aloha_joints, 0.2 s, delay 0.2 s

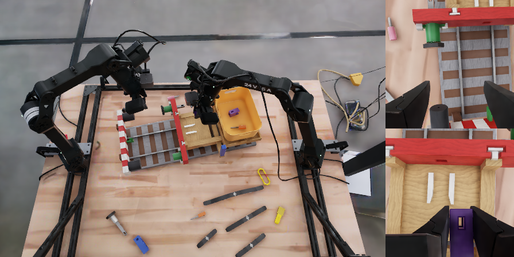R joints -26 121 110 -64 -18 -36, 156 -18 146, -17 37 -91, 97 25 -8, 18. L joints 37 96 93 -77 12 28, 176 172 215, -5 -30 -95, -99 -14 10, 50. Camera -315 -10 1017, 43 1 -90, -1 -100 -1
[0.646, 1.669, 1.626, -1.335, 0.211, 0.485, 0.62, -0.456, 2.108, 1.913, -1.118, -0.317, -0.635, 0.22]

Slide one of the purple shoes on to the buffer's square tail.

[0.646, 1.669, 1.626, -1.335, 0.211, 0.485, 0.63, -0.507, 2.193, 1.949, -1.033, -0.324, -0.666, 0.00]
